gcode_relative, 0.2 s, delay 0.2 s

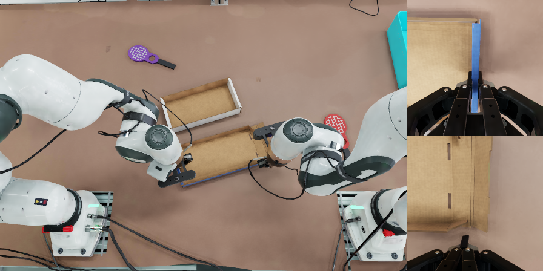R 164 -183 38, 0 1 -100, 29 -96 -1, 0. L 160 168 23, 0 0 -100, -30 95 0, 10. Camera -65 22 1036, 33 4 -94, 1 -100 -4

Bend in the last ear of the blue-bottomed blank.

T1 G91 G1 X7.3 Y7.3 Z-0.5
T2 G91 G1 X0.4 Y0.1 Z0.0 A0.0 B0.0 C0.0 S0.0
